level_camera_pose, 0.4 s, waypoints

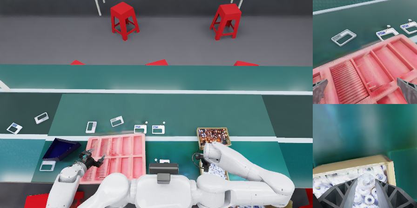R 297 1222 304, 0 100 0, 19 0 98, 20. L -374 1142 352, 32 60 73, 91 1 -41, 83. Camera 1319, -1 85 53, 100 1 0
R574806326500600500519500598020 L407786338532560573591501459083

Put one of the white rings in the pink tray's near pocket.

R544805334480598505524500597008
